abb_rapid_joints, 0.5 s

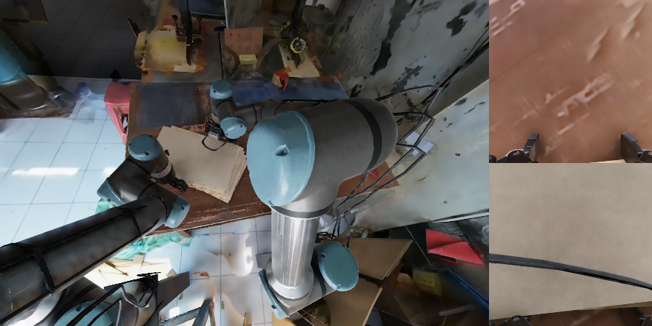R joints 99 -60 102 -132 -89 41, 569 -75 4, -2 1 -100, 54 84 0, 87. L joints 51 -81 136 -146 -90 -3, 389 156 2, 1 -1 -100, 59 81 0, 88. Camera 81 -1 757, 43 -19 -89, -21 -97 10
T_ROB_R: MoveAbsJ [98.9,-59.6,102.3,-131.6,-89.4,41.5], vmax, fine, tool0;
T_ROB_R: g_MoveTo 87.4;
T_ROB_L: MoveAbsJ [51.2,-80.7,136.2,-145.9,-90.0,-2.9], vmax, fine, tool0;
T_ROB_L: g_MoveTo 87.6;

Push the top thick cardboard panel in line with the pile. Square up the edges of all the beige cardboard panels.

T_ROB_R: MoveAbsJ [97.8,-62.2,106.8,-133.5,-89.3,46.4], vmax, fine, tool0;
T_ROB_R: g_MoveTo 87.6;
T_ROB_L: MoveAbsJ [52.1,-79.7,134.3,-145.2,-90.1,2.0], vmax, fine, tool0;
